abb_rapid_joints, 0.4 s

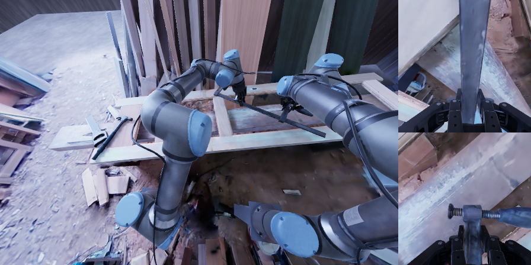R joints -91 -111 -94 -64 89 27, 612 -452 139, 4 -4 -100, -46 -89 2, 31. L joints -109 -136 -57 -79 64 -81, 654 -189 134, -15 -39 -91, 89 -46 5, 29. Camera 76 -2 758, 47 11 -88, 11 -99 -7
T_ROB_R: MoveAbsJ [-90.6,-110.6,-94.2,-63.6,89.0,26.5], vmax, fine, tool0;
T_ROB_R: g_MoveTo 31.5;
T_ROB_L: MoveAbsJ [-109.4,-136.0,-56.9,-79.2,64.0,-80.9], vmax, fine, tool0;
T_ROB_L: g_MoveTo 28.8;

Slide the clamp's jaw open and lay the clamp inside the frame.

T_ROB_R: MoveAbsJ [-96.2,-123.3,-76.1,-69.1,90.5,0.7], vmax, fine, tool0;
T_ROB_R: g_MoveTo 0.0;
T_ROB_L: MoveAbsJ [-118.2,-139.4,-54.7,-64.4,67.0,-112.8], vmax, fine, tool0;
T_ROB_L: g_MoveTo 0.0;
